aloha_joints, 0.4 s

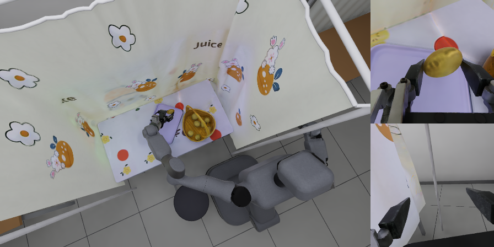R joints -98 64 74 135 40 -34 -24, 418 -328 233, 93 26 -26, 27 -96 0, 88. L joints 145 43 -73 -48 -100 5 52, 675 360 81, 47 -61 -64, -64 -73 22, 55. Camera 233 404 1470, 22 -8 -97, -40 -92 -1
[2.537, 0.749, -1.274, -0.831, -1.751, 0.080, 0.905, 0.62, -1.717, 1.121, 1.287, 2.362, 0.692, -0.595, -0.425, 1.00]

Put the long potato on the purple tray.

[2.712, 0.848, -1.363, -0.611, -1.965, 0.194, 0.715, 0.15, -1.717, 1.121, 1.287, 2.362, 0.692, -0.595, -0.425, 1.00]
